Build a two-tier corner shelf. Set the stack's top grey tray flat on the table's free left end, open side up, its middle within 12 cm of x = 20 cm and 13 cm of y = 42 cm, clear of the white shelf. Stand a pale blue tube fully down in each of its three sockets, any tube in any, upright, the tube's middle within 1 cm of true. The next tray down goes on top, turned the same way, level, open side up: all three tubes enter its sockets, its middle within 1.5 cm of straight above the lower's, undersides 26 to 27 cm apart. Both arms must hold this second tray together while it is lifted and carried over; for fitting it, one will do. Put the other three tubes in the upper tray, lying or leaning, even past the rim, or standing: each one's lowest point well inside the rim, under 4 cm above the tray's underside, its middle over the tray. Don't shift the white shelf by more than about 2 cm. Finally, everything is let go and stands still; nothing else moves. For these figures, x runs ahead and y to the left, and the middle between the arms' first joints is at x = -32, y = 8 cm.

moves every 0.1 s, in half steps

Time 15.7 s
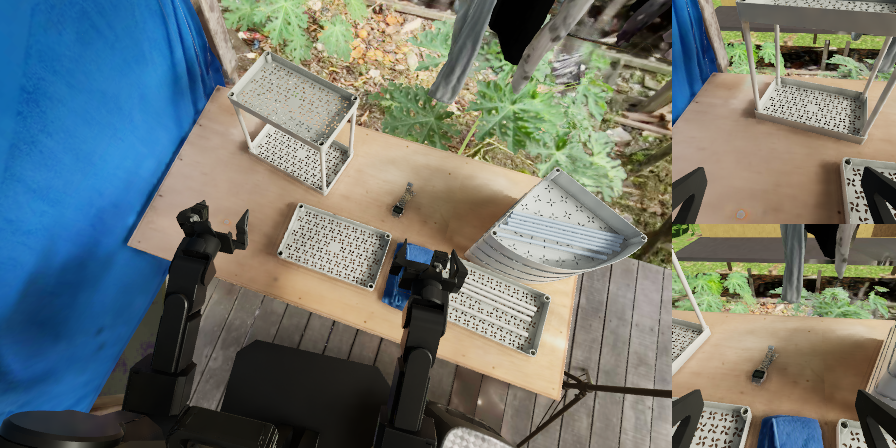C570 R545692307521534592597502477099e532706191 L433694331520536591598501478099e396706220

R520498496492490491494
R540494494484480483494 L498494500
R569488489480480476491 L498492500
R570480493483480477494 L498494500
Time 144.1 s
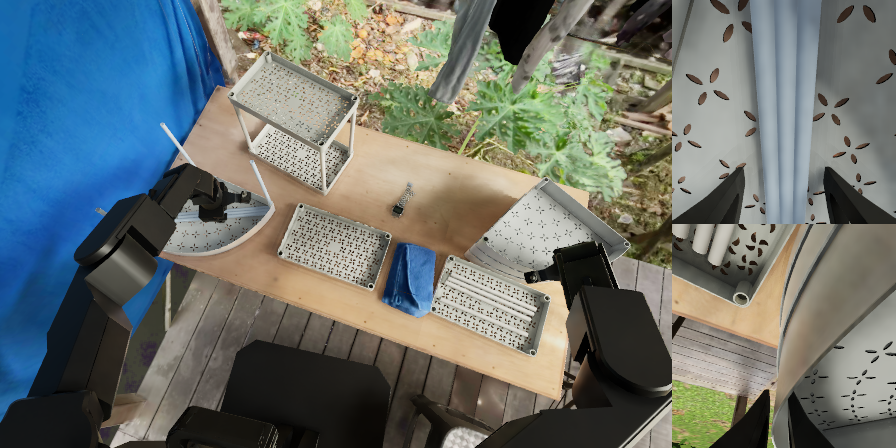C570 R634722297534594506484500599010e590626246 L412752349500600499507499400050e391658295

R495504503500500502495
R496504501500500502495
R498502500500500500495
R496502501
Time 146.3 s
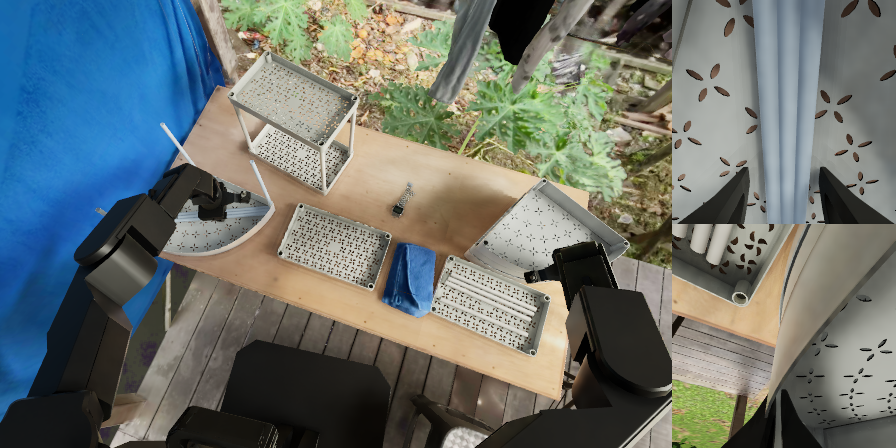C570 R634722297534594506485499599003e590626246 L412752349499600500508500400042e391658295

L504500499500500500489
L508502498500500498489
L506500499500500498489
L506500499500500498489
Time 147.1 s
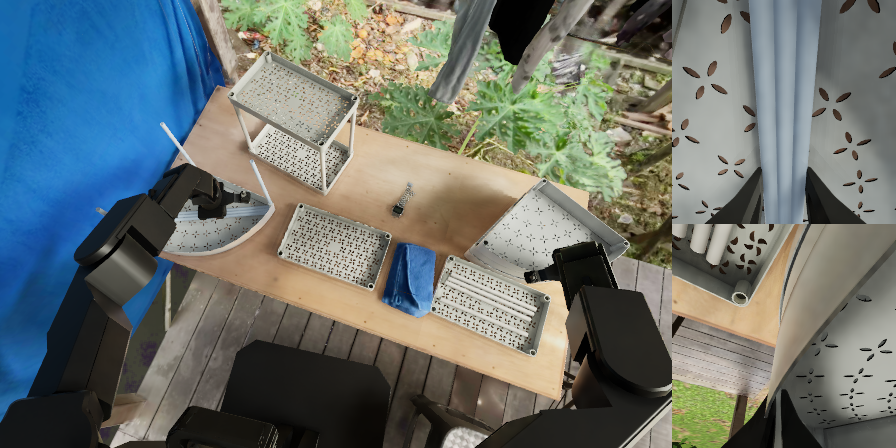C570 R634722297534594506485499599003e590626246 L411752349499600500508500400026e391658295

L506500499500500498505
L506500499
L506500499
L506500499
L504500499
L504500499
L506500499
L504500499
L504500499
L504500499
L504500499
L504500499
L503500497
L503498495
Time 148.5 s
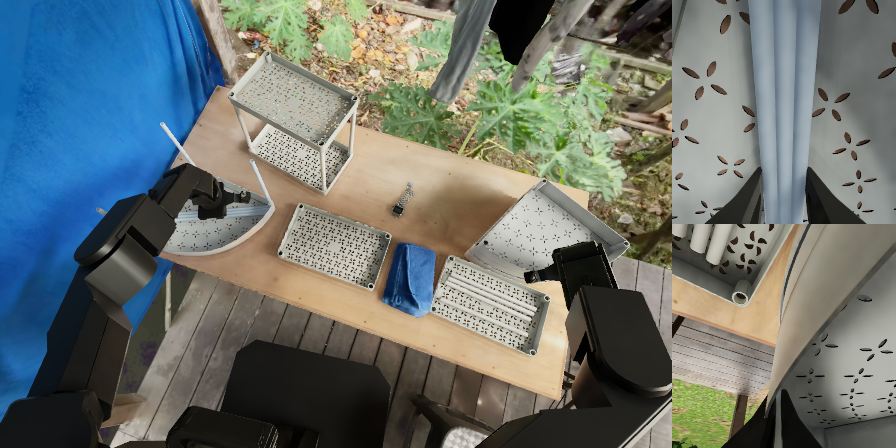C570 R634722297534594506485499599003e590626246 L412752349499600499508500400026e390659295

L498496490500496498500
L495494487
L483494477500492500500
L478490474500486500500
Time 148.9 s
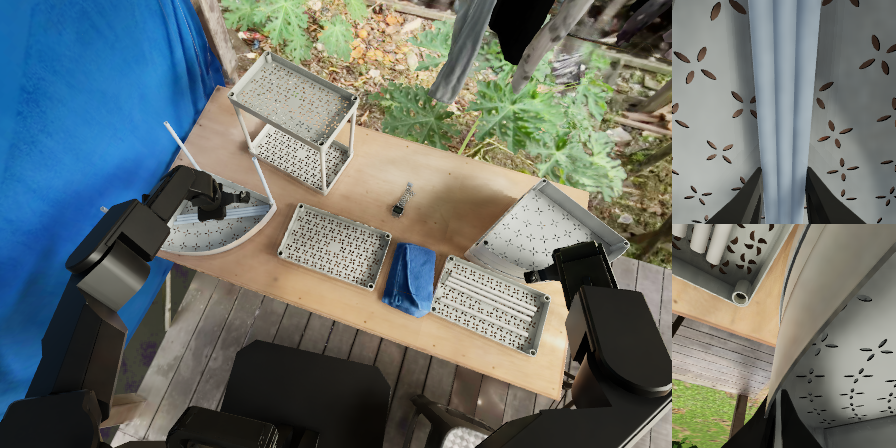C570 R634722297534594506485499599003e590626246 L411750346499600499514499401026e385661291

L482486471502478498500
L481482469503470497500
L484472475503478497500
L486460481502486498500
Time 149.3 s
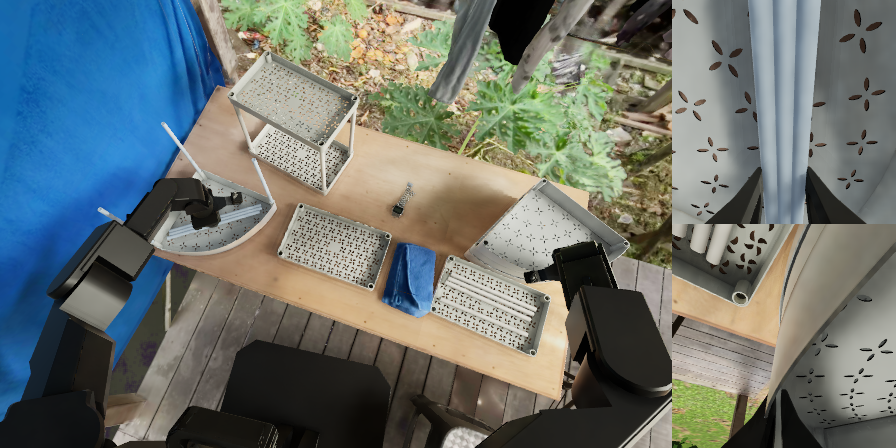C570 R634722297534594506485499599003e590626246 L408746340499600497532498405026e374667282

R498500498498502502500 L494442499503494497500
R493500495 L493434508
R484500491499504506500 L497442488
R475500487498504511500 L504450471
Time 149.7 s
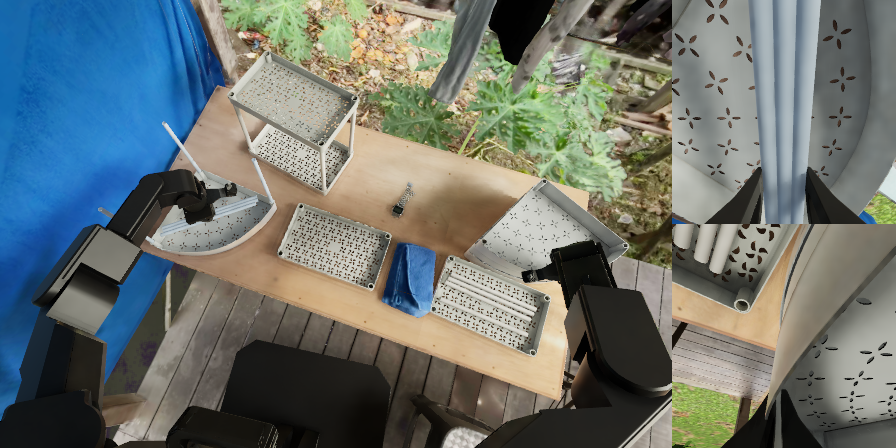C570 R632723297532595504487500599004e590626246 L409734340500600498534499406026e369666279

R467498479499506515500 L514472444
R463496473499508515500 L522486432
R483492477500506510500 L518492449e467488481
R480492476500508510500 L526488458502506500500e474478493
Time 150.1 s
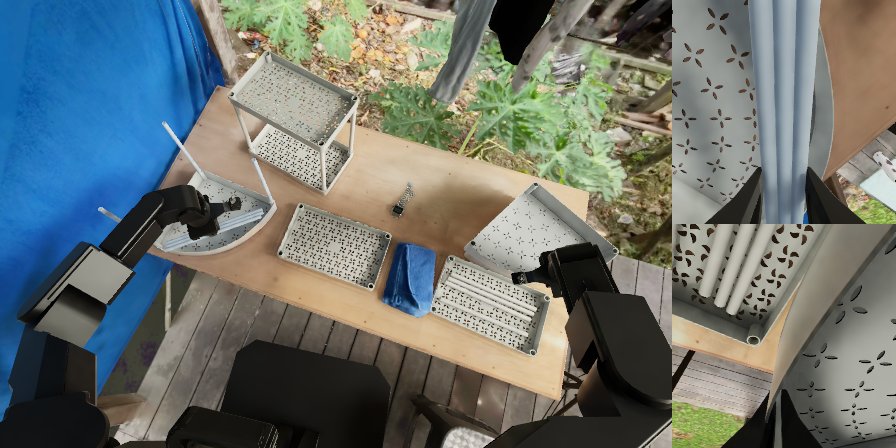C570 R624723294523597502491500600004e592625243 L413733329501600498534498406026e364668273

R469490470499512515500 L523484454502508508500
R473490471501508514500 L539486455502510502500
R479492470501510512500 L559500461500514500500
R476492466501512514500 L568506475498516502500e526490533
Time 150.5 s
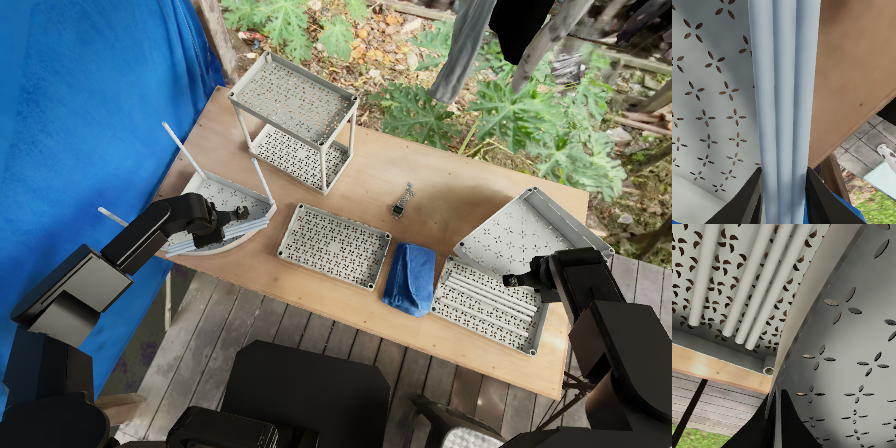C570 R615723290512599501497500600003e595624238 L419731323498600499530500405026e363667273

R476492466501512514500 L584504484498520500500e537484547
R476492466501512512500 L585494496500524502500
R477492468501510512500 L584498502500518502500
R474492467501510514500 L585506498498518502500
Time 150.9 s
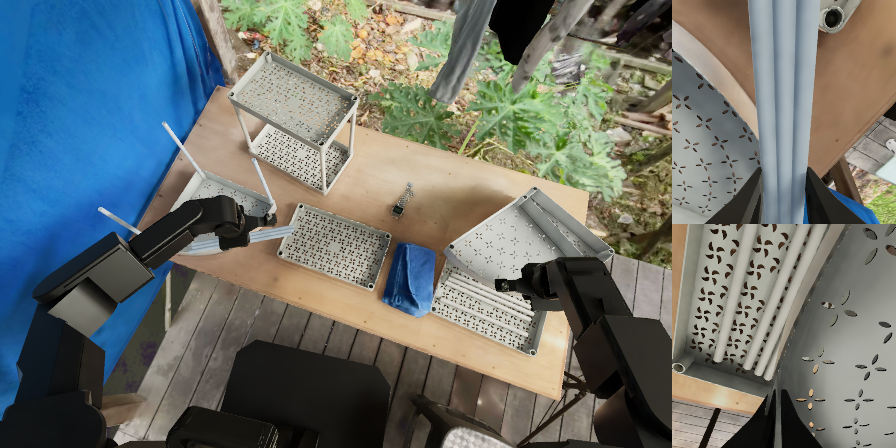C570 R606723285501600500504500600003e597624233 L436730322497600499517500402026e372666281

R491490475500508508500 L557506500500512502500e539480541
R493492475501508506500 L548504504501512504500e538468545
R482492475502510510500 L547502508500516508500
R476492466501510514500 L567506506499516504500
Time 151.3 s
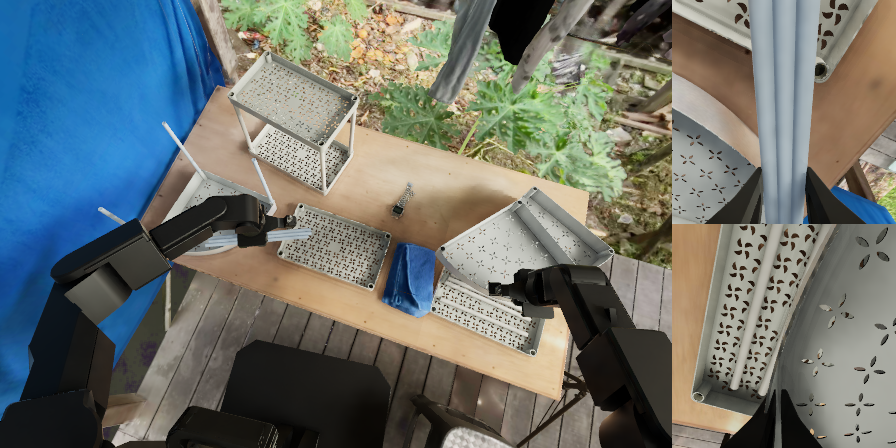C570 R600723282494600501508500600003e599625229 L444730324494600501510501400026e379663288

R493490475501508506500 L565506496498514500500
R493490475501508506500 L557504500500512502500e553476536
R482490473503512512500 L553506507501514506500e560466542
R479492470503512512500 L564502513502518510500
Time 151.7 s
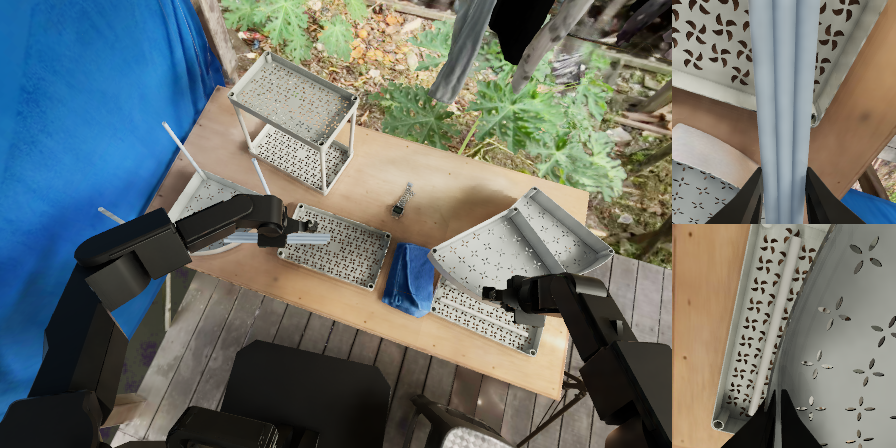C570 R592723278484599502515501599004e600625224 L458731324493600501498501400026e392660295

R495492477501508506500 L559502499498512502500
R489492478504508507500 L556514496498510502500
R478490474504512511500 L548522506499510504500e568482520
R476492466503510512500 L555522509501510506500e576476522
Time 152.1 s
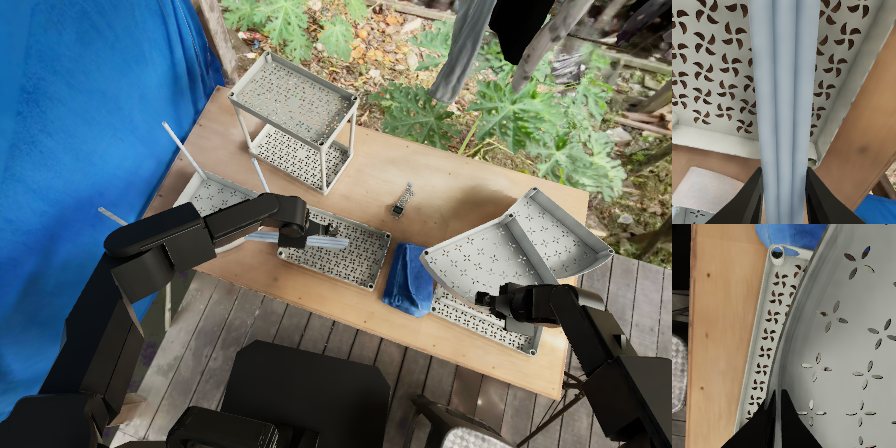C570 R586723275476597505520500598004e602625220 L468734323493600500492499400026e403659298

R475492469503512512500e510500453 L563522507503512505500
R470490468505514515500e510500453 L556538504501508504500
R477492470504510511500 L535540503499504504500
R502492479 L523536503
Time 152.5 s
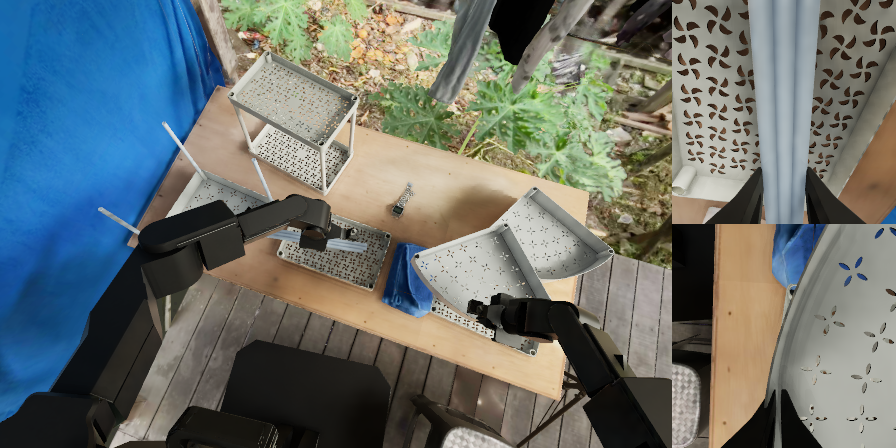C570 R577723270466594509527501596004e603626214 L481738324492600501484500401026e418658300

R512492491 L515536505499502504500
R517494494 L515534501
R517494494 L514526499
R519494494 L505522497
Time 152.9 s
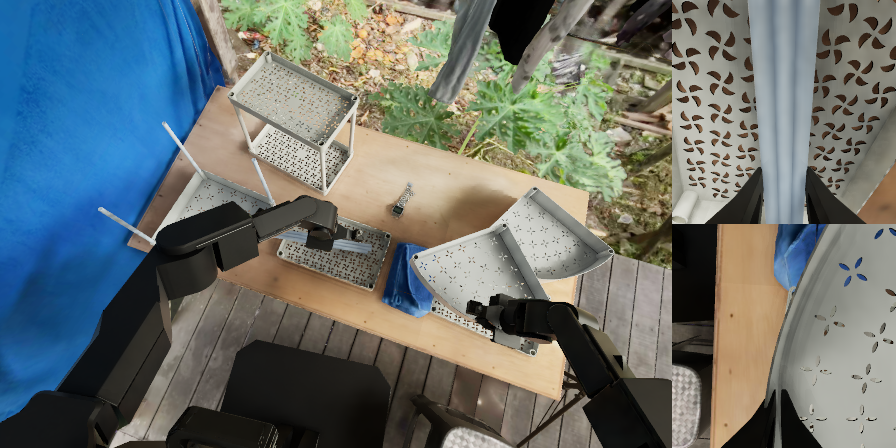C570 R577723270466594509526501596003e603626213 L484744325492600501484500401026e426658299

R519494494 L498524498
R519494494 L497524497
R519494494 L500524492
R519494494 L504524489
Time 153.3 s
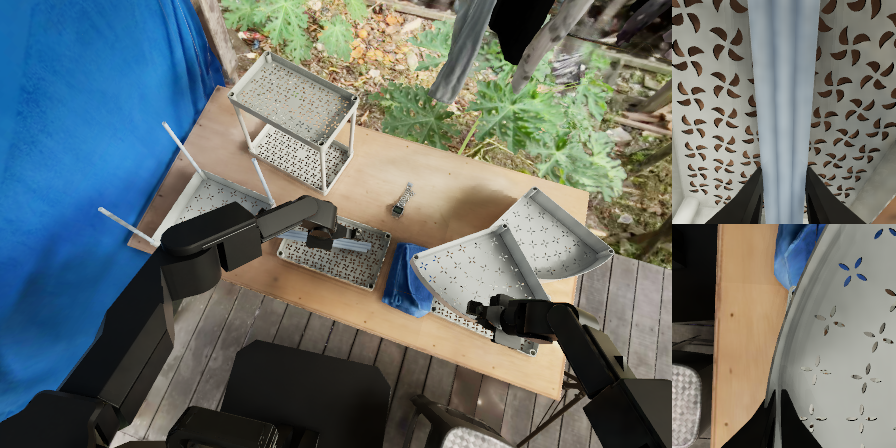C570 R577722270466594509527501596003e603626213 L484746327491600502484501401026e428658299

R518494496 L501526487
R512494499 L499522488
R506498501 L497516488
R504498501 L497514488
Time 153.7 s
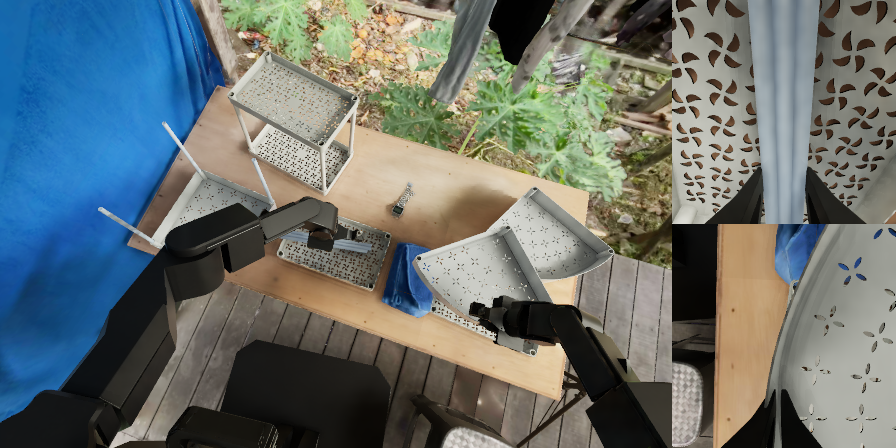C570 R578722269467594509527501596003e603625212 L485748327491600502484501401026e430659298

R504498501 L499514488
R504498501 L497514488
R504498501 L497514488
R504498501 L497514488
R504498501 L497514488
R504498499 L497514488
R504498499 L497512488
L497512488
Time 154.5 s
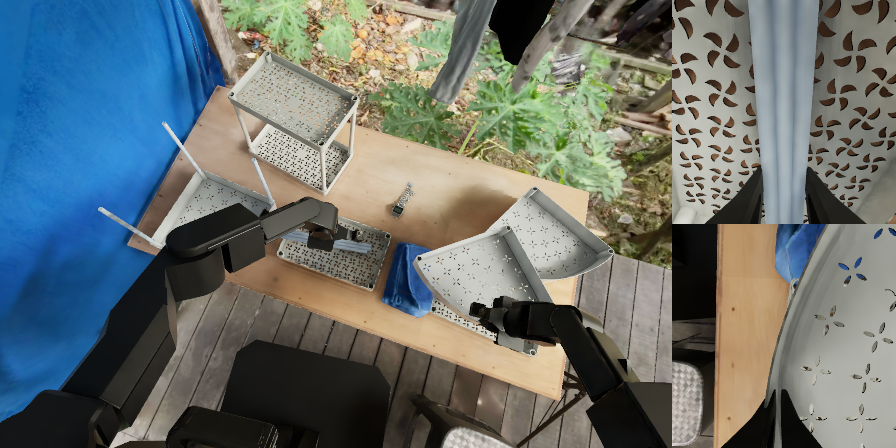C570 R578722269467594509528501596003e603625212 L484748327491600502484501401026e430659298

L497512488
L499512488
L499512488
L499512488
L497510488
L497510488
L499510488
L497510488
R500500502500500500490 L499510488498502502520
L499510488498502502520
L500508492500502500513
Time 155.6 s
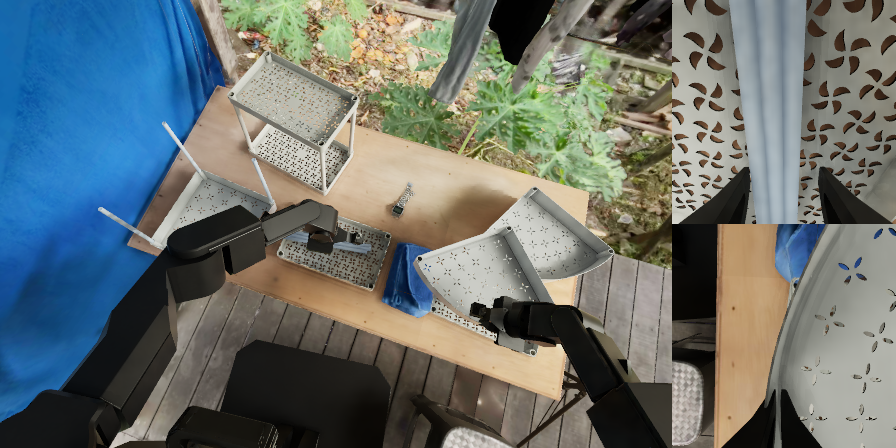C570 R579722269467594509528501596003e603625212 L484749325490600501483500401044e430660298

hold
hold
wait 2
L500494500
L498488500
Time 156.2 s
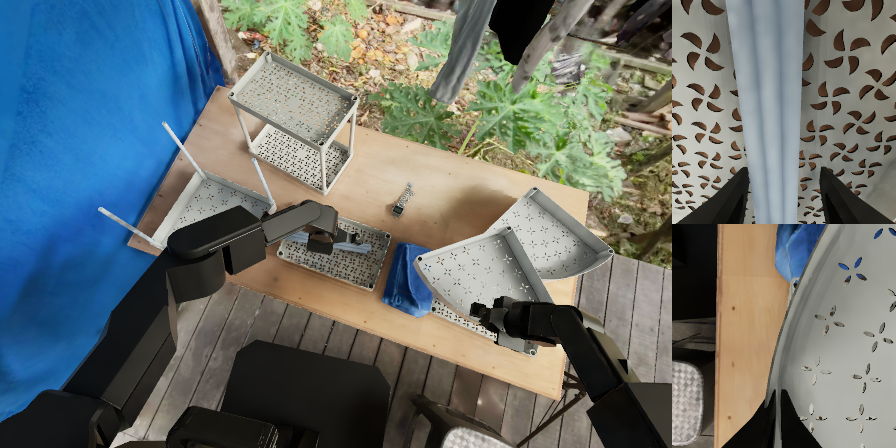C570 R579722269467594509528501596003e603625212 L484749325490599502483500402045e430660298

L504474499
L504462501
L503452503
L506442509505500493500
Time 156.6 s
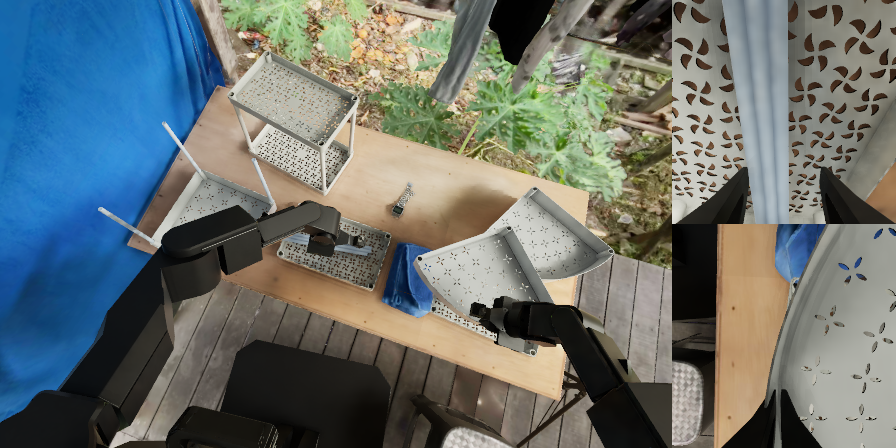C570 R579722269467594509528501596003e603625212 L485744323489599502482499402045e427659298

L515444505512506487505
L519450494515510483505
L521460485518514480506
L524466478520516477504
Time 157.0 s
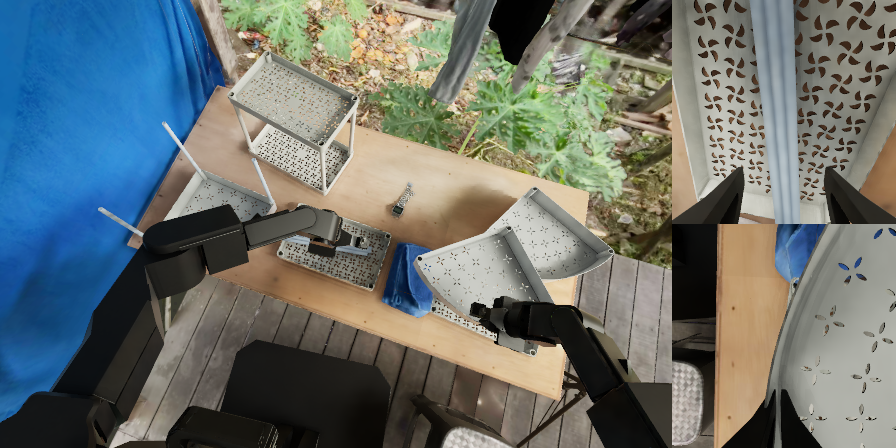C570 R579722269467594509528501596003e603625212 L488737323498599513477512403051e420658299

L524470468520518477508
L524472460519520475506
L524470460519520475508
L522472460522520477506
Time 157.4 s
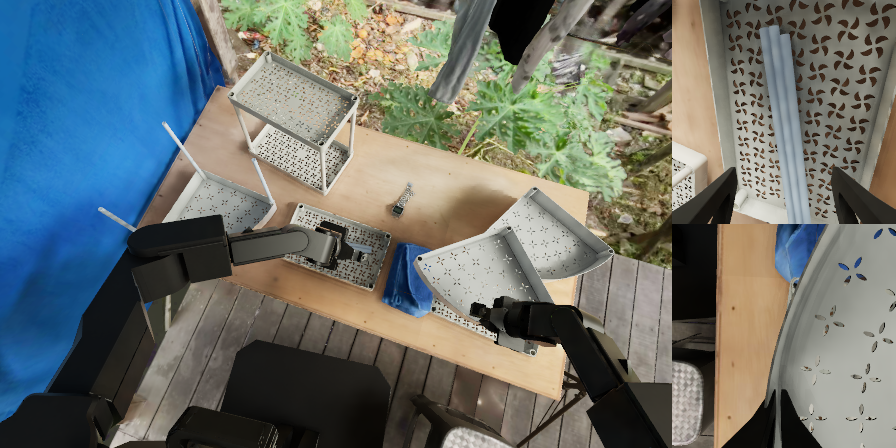C570 R579722269467594509528501596003e603625212 L495730318519593531468535412061e412661298

L522474458522520477509
L521476455520520477506
L519476457522520477508
L518476459522520477506
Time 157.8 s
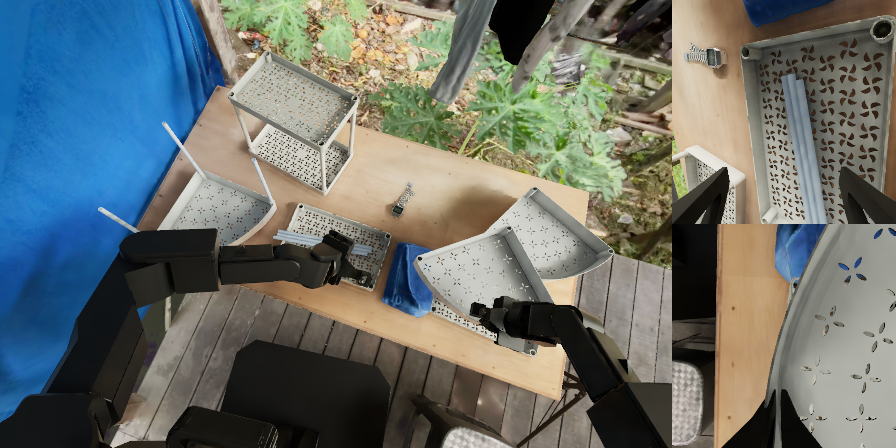C570 R579722269467594509528501596003e603625212 L501725312540581543464557426072e407663296

L517480457520520479509
L518480461520518479506
L522484460520518477508e484526481
L521488463522518477506e485528479
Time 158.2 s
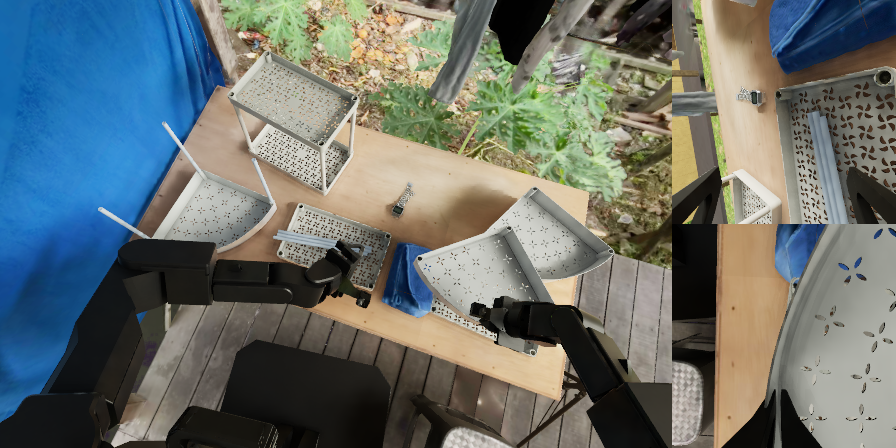C570 R579722269467594509528501596003e603625212 L508719305559563550466576444082e405667293

L521496463518516480505
L522496469520518481500
L527496474522518479500
L529504473520516481500
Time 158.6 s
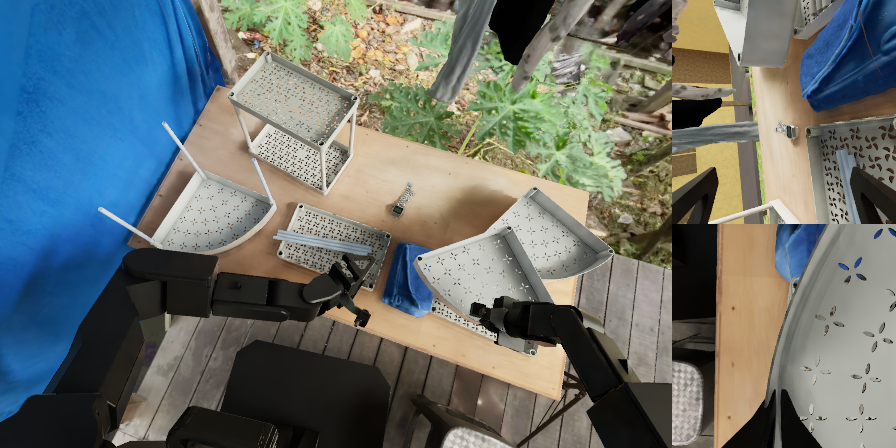C570 R579722269467594509528501596003e603625212 L514716299576542550474589463085e406672290

L531516475519514484500
L542514475520516481500
L545514474522516479500
L542518479522516481500
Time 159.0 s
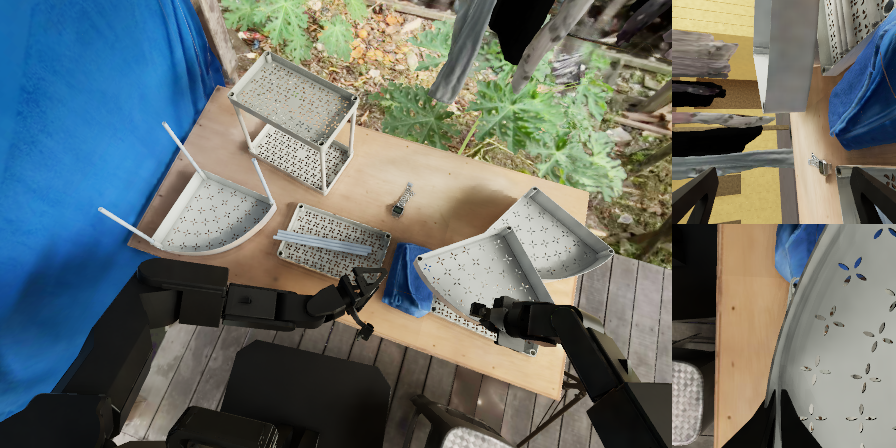C570 R579722269467594509528501596003e603625212 L523715293588519544487598483085e411677287

L543524482521514483500
L546520488521514483500
L553520497516510488500
L555520507512506491500e558520475
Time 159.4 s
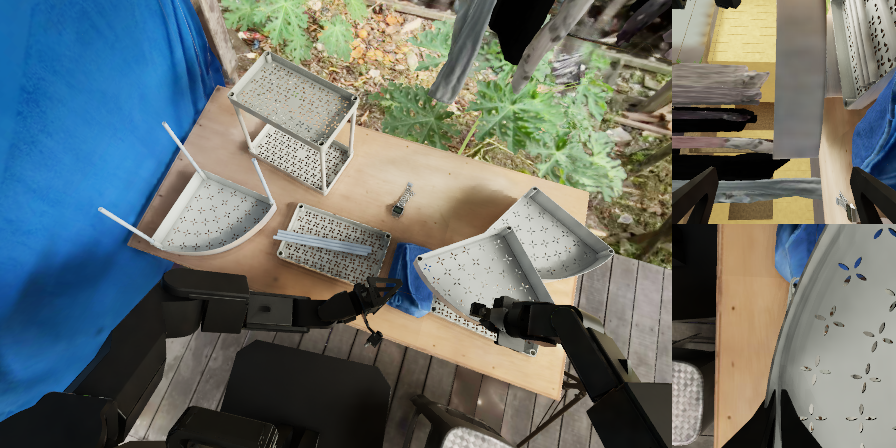C570 R579722269467594509528501596003e603625212 L533717289594502534499600498085e421681283

L559514516509502496500e561514479
L556514531
L537502529
L531498530
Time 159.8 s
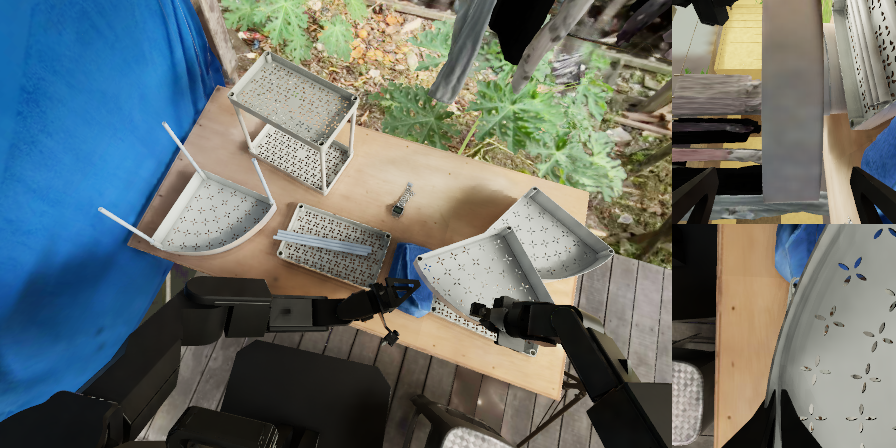C570 R579722269467594509528501596003e603625212 L542719290594500533500600500085e430683279

L531500528
L535498527
L529492522
L522494524
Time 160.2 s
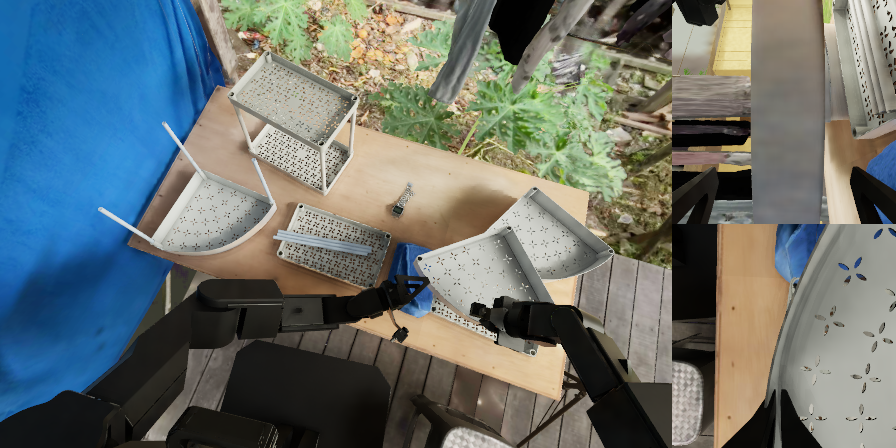C570 R579722269467594509528501596003e603625212 L548721292594501533499600500085e437682278

L516496525
L517492523
L519490520
L519488520
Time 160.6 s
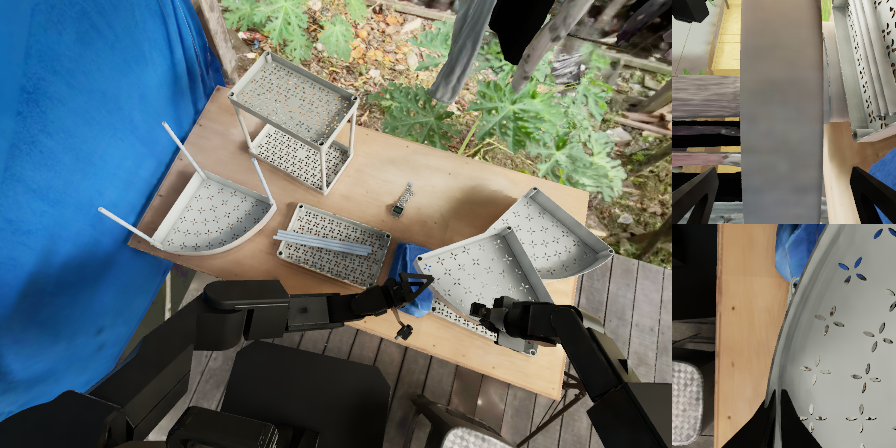C570 R579722269467594509528501596003e603625212 L551721293594501534499600500085e440682277

L517490523
L513490522
L506490519
L504488518
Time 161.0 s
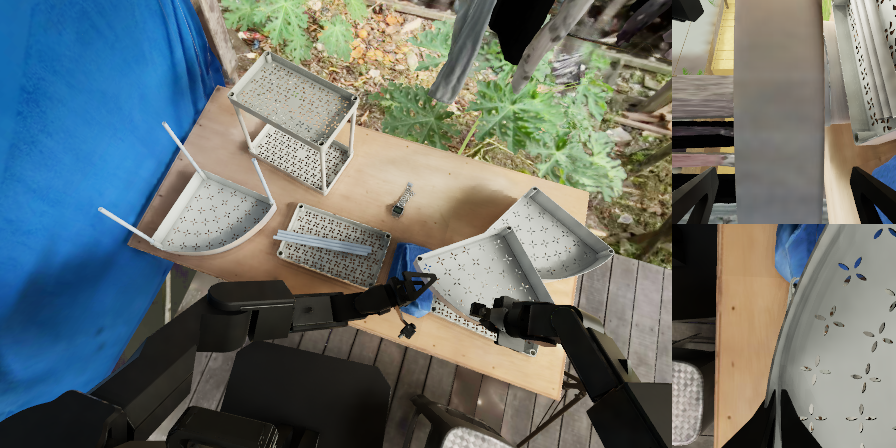C570 R579722269467594509528501596003e603625212 L552722294594501534499600500085e442682276

L503488516
L503488516
L503488516
L503488516
L504490511
L503492505
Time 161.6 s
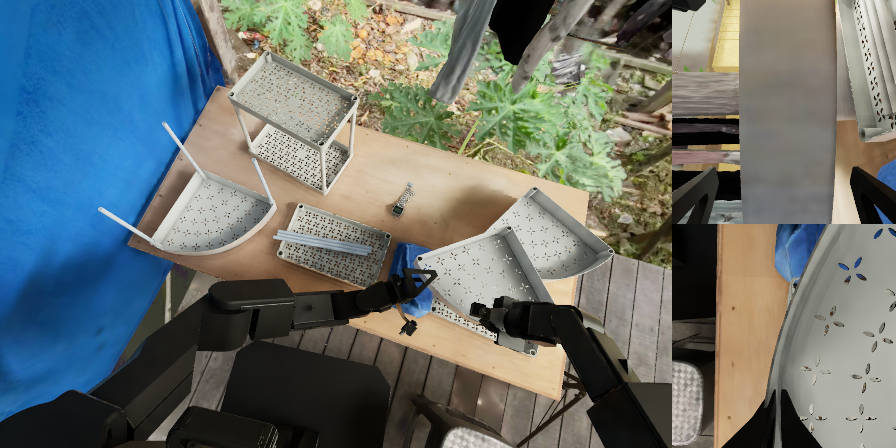C570 R579722269467594509528501596003e603625212 L553720295594500535500600500085e443681277

L500496502
hold
L500498502500502498460
L500498502500502498460
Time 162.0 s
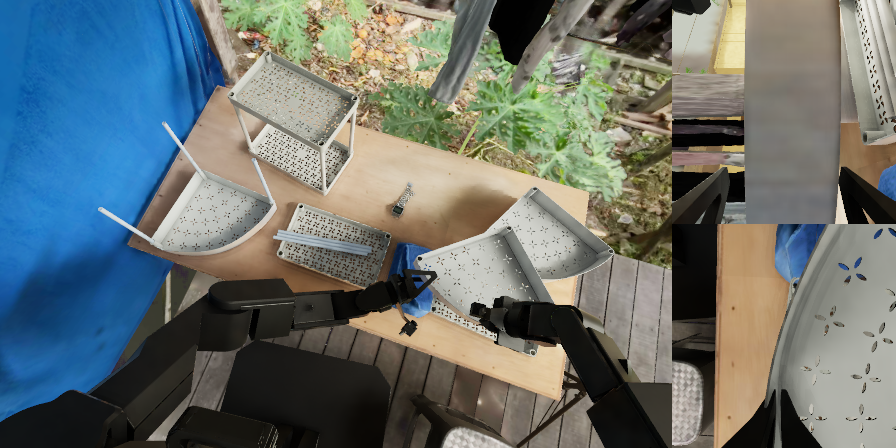C570 R579722269467594509528501596003e603625212 L553720295594500534500600500060e443681277

L499500504500498500460
L500496502500498500460
L502496498500500498460
R501502496 L500496500500500498460
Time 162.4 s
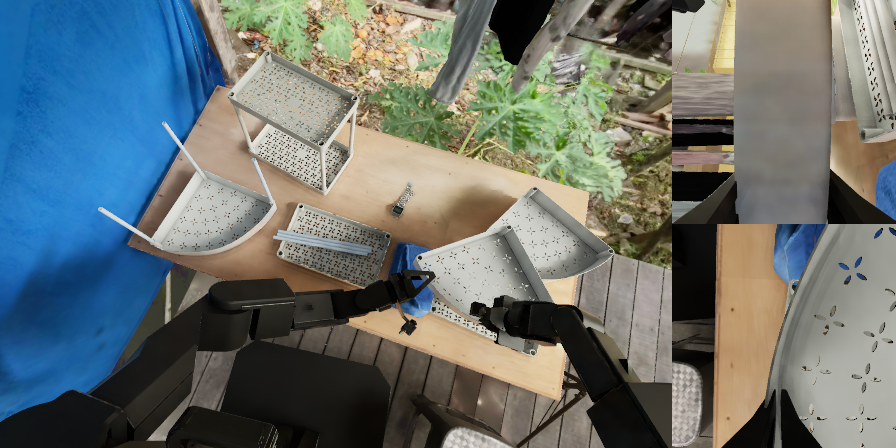C570 R578722269467594509528500596003e603625212 L553721296594500534500600500048e443681277

L502496500500500500460
L502496500
L502496500
L502496500
L502496498
L502494500
L502494500
L500496500
L500496500
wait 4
R498498502 L498496502
R497496503 L497494505
R495496503 L493492506
